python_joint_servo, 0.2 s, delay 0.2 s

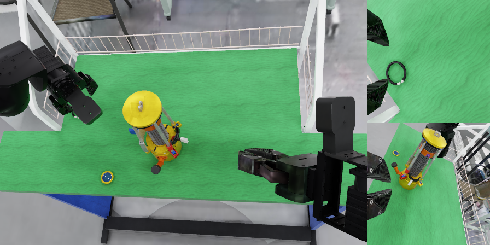R joints -54 -99 72 -134 -118 28 -3, 366 -189 229, 42 64 -64, 35 -77 -54, 14. L joints -81 39 -109 -81 -18 6 -66, 554 263 60, 18 19 -97, -74 67 0, 58. Camera 160 -200 874, 38 19 -91, 10 -98 -16
right.servo_j([-0.938, -1.724, 1.261, -2.342, -2.064, 0.484, -0.047])
right.gripper.move(0.014)
left.servo_j([-1.410, 0.686, -1.902, -1.415, -0.306, 0.106, -1.147])
left.gripper.move(0.058)

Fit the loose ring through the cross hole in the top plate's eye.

left.servo_j([-1.385, 0.665, -1.912, -1.370, -0.315, 0.096, -1.118])
left.gripper.move(0.017)
